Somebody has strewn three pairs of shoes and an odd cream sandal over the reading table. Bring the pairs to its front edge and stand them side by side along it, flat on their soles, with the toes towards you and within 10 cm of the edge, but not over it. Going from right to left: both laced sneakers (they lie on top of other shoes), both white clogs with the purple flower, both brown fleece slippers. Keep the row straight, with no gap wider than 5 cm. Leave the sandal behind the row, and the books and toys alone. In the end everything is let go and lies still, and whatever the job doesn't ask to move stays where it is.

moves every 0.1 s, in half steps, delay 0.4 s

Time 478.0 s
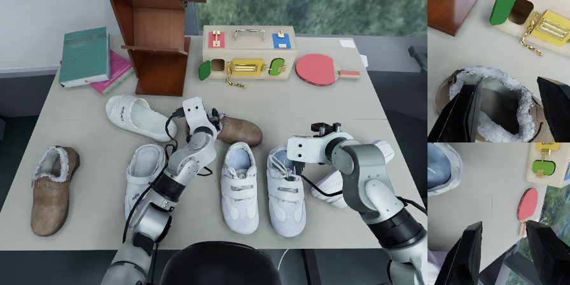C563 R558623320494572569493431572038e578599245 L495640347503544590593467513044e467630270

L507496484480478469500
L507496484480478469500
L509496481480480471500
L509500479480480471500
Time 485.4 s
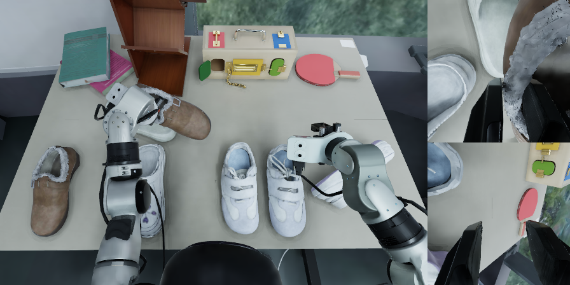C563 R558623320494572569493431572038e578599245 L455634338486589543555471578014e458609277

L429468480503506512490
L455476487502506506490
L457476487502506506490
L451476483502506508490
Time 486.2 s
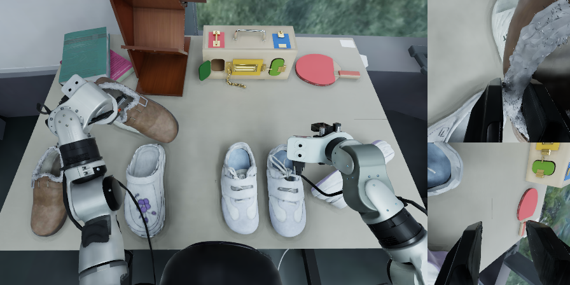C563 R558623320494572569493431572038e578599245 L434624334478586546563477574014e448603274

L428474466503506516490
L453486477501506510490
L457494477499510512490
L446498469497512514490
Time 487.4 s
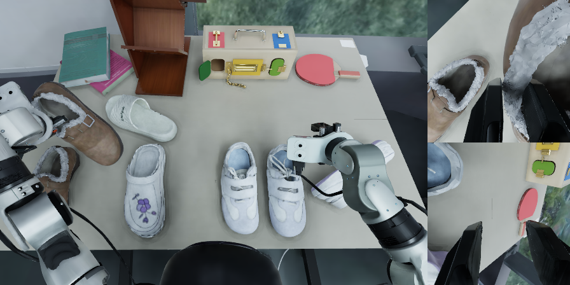C563 R558623320494572569493431572038e578599245 L404618320466579551580496560014e433594263

L502554474468530506490
L504546474470530504490
L504544474470530504490
L502540472470528504490
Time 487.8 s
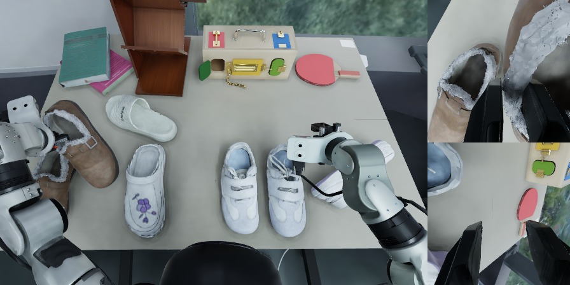C563 R558623320494572569493431572038e578599245 L404628317472585545590507542014e431595262

L502538470468528504490
L498534468468526506490
L498532468466524506490
L502526472464522508490
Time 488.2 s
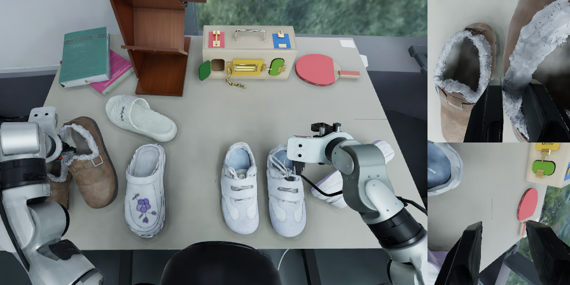C563 R558623320494572569493431572038e578599245 L408636313480592534597514519014e432595262

L501520478467516510490
L493512482477506509490
L485510487488498509490
L484510493496496506490
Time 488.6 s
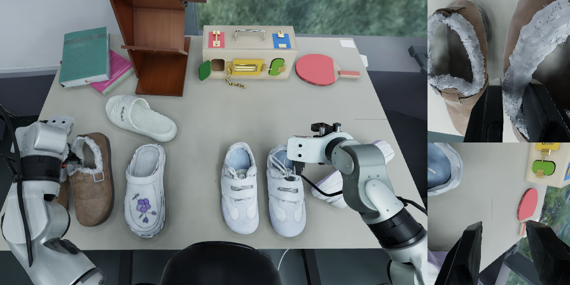C563 R558623320494572569493431572038e578599245 L410641309484597519599517496014e433596264

L488512497498496504490
L490516497498494504490
L490516497498494504490
L490516497498494504490
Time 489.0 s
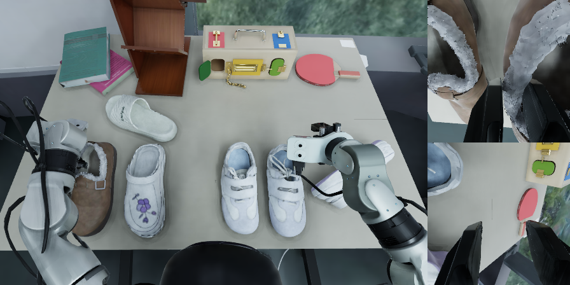C563 R558623320494572569493431572038e578599245 L412644307482598507597519485014e436597267

L490508497500492502490
L488504497502492502490
L486500495502492502490
L488502495502492502490
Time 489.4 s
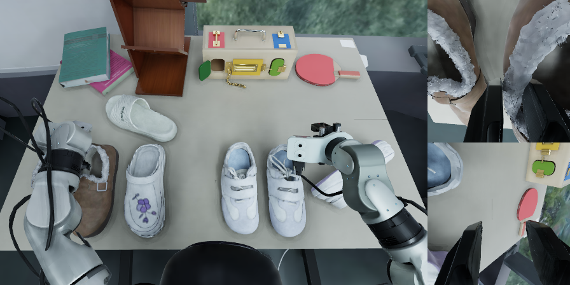C563 R558623320494572569493431572038e578599245 L413647307480598505596520483014e437598268

L486500495502492502490
L486500495502492502490
L488500497502494502490
L492500496
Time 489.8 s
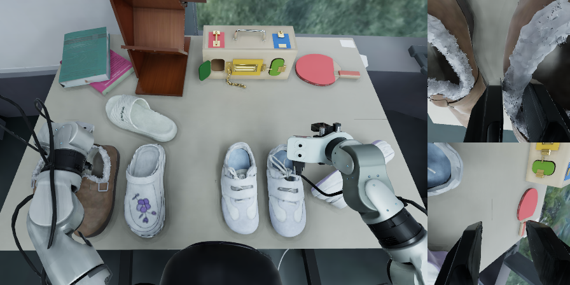C563 R558623320494572569493431572038e578599245 L413648307480598505596520483014e438598268

L496500498
hold
hold
hold
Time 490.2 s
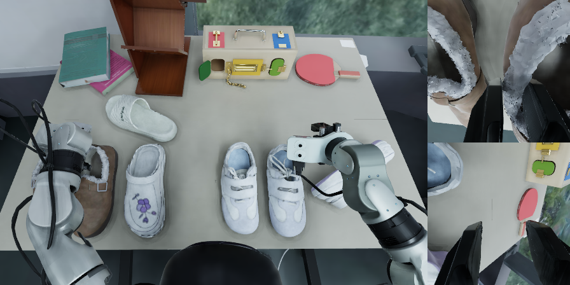C563 R558623320494572569493431572038e578599245 L412648307479598505597521485014e437599268

R505504510497506514507 L494518498500498498490
R509506517494512530507 L486534495502494496490
R515506523494516542500 L488532497502496496490
R517506521495516544500 L498522502
R521506517497514544500 L504510504
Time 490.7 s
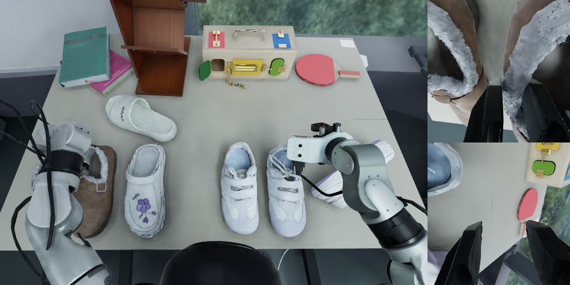C563 R558623320494572569493431572039e577599245 L411648306479598505597521486014e437599268

R525504513497514544500 L502506502
R530504506499514546500 L502502500502500498525
R532504502501512546500 L502502500502498498525
R540506492501510546500 L506488500500500500518
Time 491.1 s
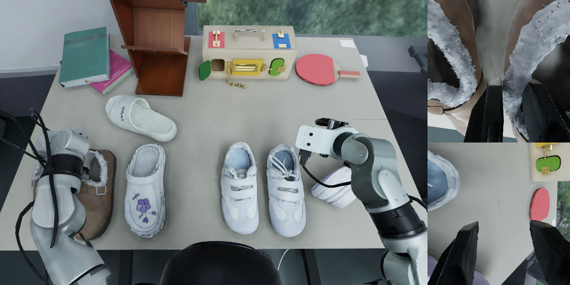C563 R561625323484573567516435574044e577601247 L409653305480598504597521488014e437602268

R545502485503510546500 L510476497
R550506473505510548500 L512458495
R556504465507512548500 L510450493
R553502455509510544500 L508452494
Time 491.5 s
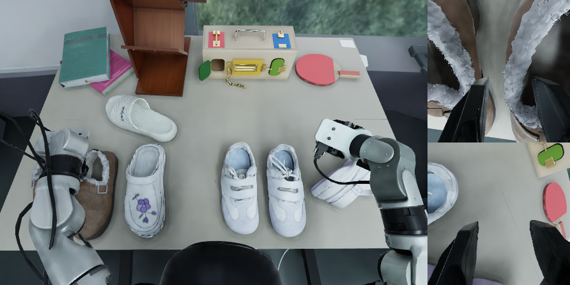C563 R567628323471568567539444573044e577604245 L409653306480598506597520489035e436601267

R551500451508510538500 L508456494
R541496455508508532500 L506464494
R537498454510506527500 L504454494498500500540
R539504446508506528500 L506442494498500500540
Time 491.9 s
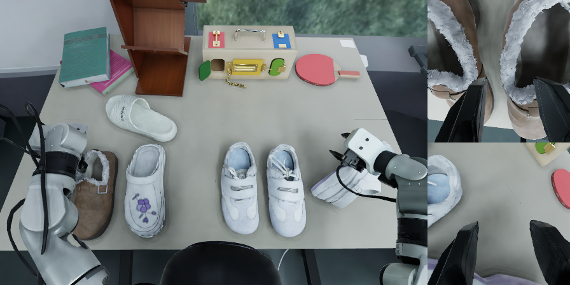C563 R578632318459559570559458570044e579607241 L411646305481598506597520489037e436597266

R540510439508508528500 L502432494498498502529
R528500460507506520500 L498456492498498504511
R520508459507504518500 L494482492
R519518449505504520500 L498498496
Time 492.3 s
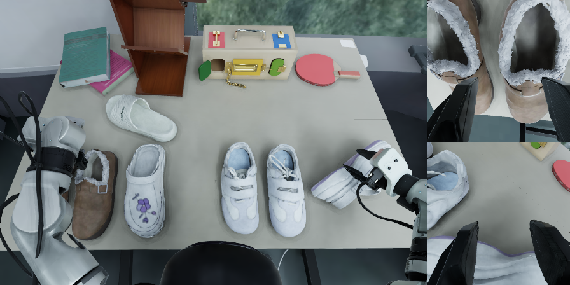C563 R585635308453550573569470566044e580610235 L413637305481598506597519488061e436593266

R526530434501508522500
R519514457503506516500
R508524461503504514500
R500544458501504514500 Le508488502
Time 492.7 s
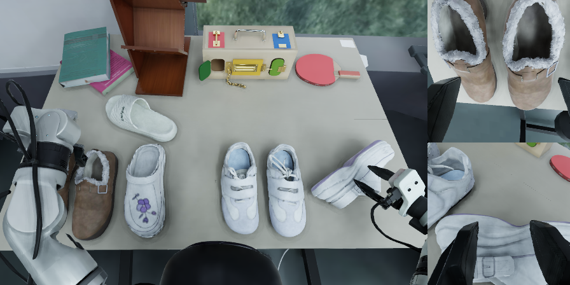C563 R590638299450542576575478562044e581613231 L413630304480598505597520489080e437588265

R499556450499504516500 Le508488502
R500538464501504510500 L502502500
R495534476498502508500 L500504498
R487534485498500508500
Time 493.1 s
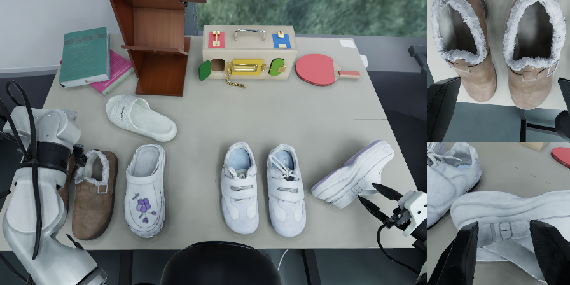C563 R593644290448536578579486559044e580617227 L413630304479598505597521489080e437588265

R485536487498498508500
R487530489498498506500
R489526489
R487524491494498502500
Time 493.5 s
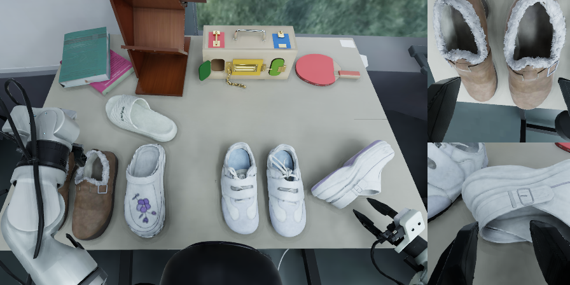C563 R592652285448532579582492557044e579622225 L413630304480598505597521489080e438587265

R488522493494498502500
R487524491494496502500
R489526489494498502500
R491522488
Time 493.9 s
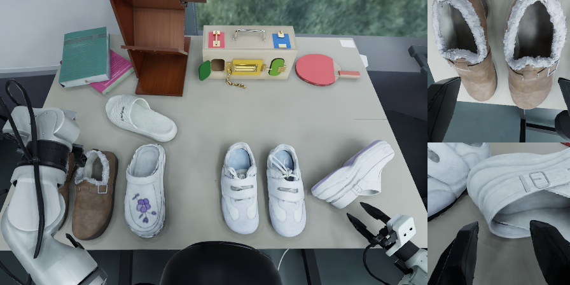C563 R591656284447529580582495557044e577626226 L413630304480598505597521489080e438587265

R492516492
R494514492
R496512492
R498510492
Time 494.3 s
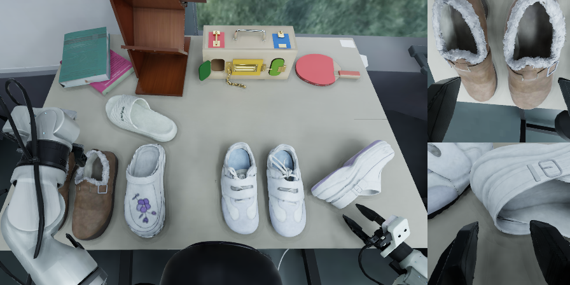C563 R589659283446528580582497557044e576627226 L413630304480598505597521489080e438587265

R496508492
R496508494
R498506494e498504506
hold
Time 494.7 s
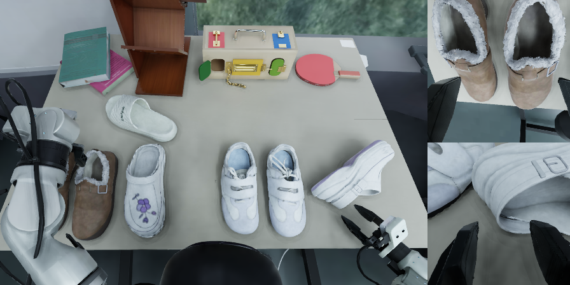C563 R589659283446528579582497557044e576628226 L413630304480598505597521489080e438587265

hold
hold
hold
R487500513502498500500
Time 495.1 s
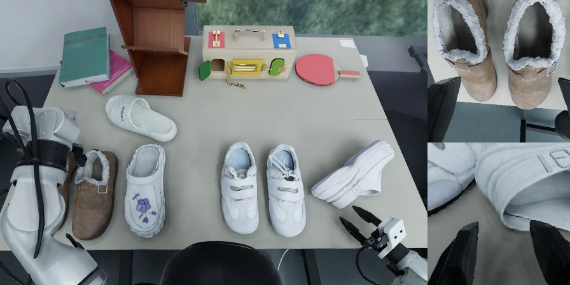C563 R588660282446530579582498558044e576628226 L413630304480598505597521489080e438587265

R475504525
R470506530
R470508528
R475506524
R479506519
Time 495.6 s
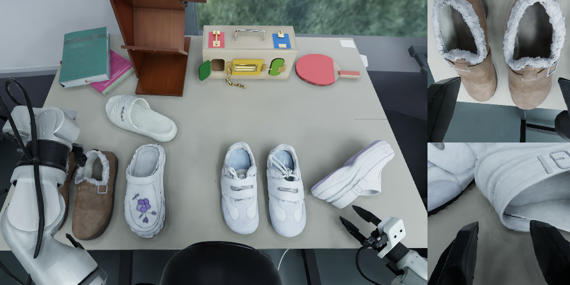C563 R587660283445529579582497558044e576628226 L413630304480598505597521489080e438587265

R487504513
R490504509
R496502504500500498460
R498500502500500498460
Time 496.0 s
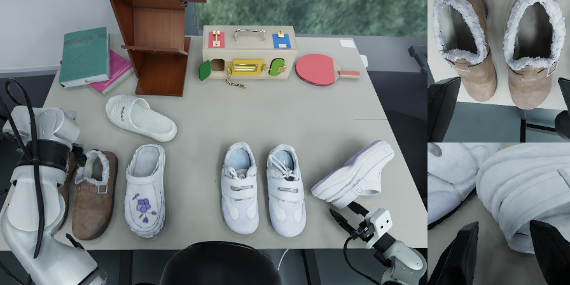C563 R582661288445529578581497558044e576628225 L413630304480598505597521489080e438587265

R498500500500500500471
R504500502500502498488
R504500500500500498492
R502500498500500498492
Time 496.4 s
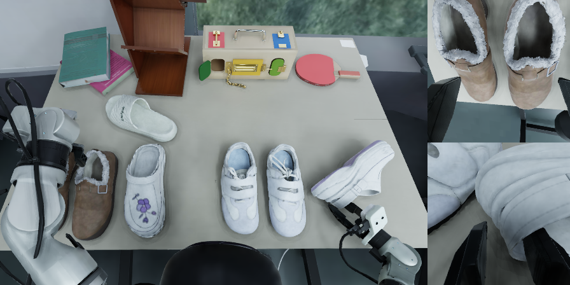C563 R581662290445529578581497559021e576628225 L413630304480598505597521489080e438587265

R502500500500500500492
R500482502
R500466504
R495464516502504504492
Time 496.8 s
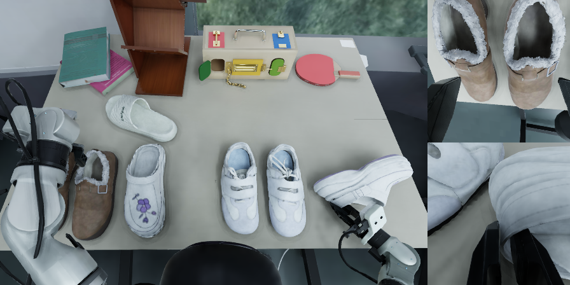C563 R581662290445529578581497558009e576628224 L413630304480598505597521489080e438587265

R492464533508506508492
R494468534510508505492
R496472530508506504492
R494470528510504503492
R498474526508504506492
